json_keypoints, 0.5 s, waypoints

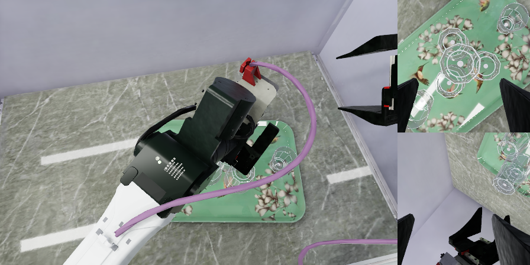R 367 -317 372, 58 25 -77, -80 3 -59, 86. L 347 -112 273, 49 -58 -65, -77 -63 -1, 85. Camera 153 2 743, 41 -9 -91, -20 -98 1
{"right": {"points": [296.9, -346.6, 465.0, 409.1, -318.1, 403.5, 324.1, -315.4, 340.6]}, "left": {"points": [288.6, -41.8, 350.7, 306.0, -145.2, 272.1, 387.7, -78.5, 273.2]}}

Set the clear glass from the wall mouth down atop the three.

{"done": true}
